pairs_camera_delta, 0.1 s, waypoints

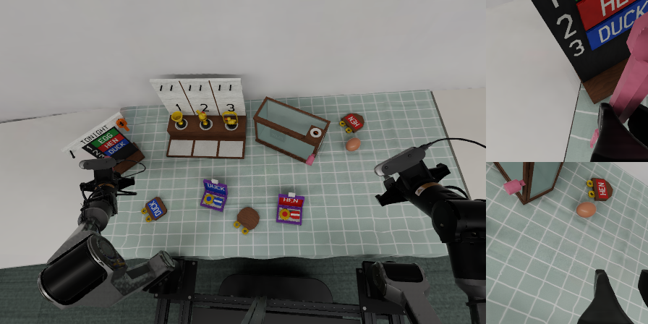R 359 29 608, 10 -25 96, 84 -51 -22, 34. L -426 42 833, -34 -31 89, 94 -10 33, 16. Camera 850, -9 -40 -91

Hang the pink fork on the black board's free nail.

R: position x=+0 y=+1 z=+0 rotation rx=+0.0 ry=+0.3 rz=+0.2 grip=+1 | L: position x=-46 y=-9 z=-29 rotation rx=+18.2 ry=+1.5 rz=-24.1 grip=-16
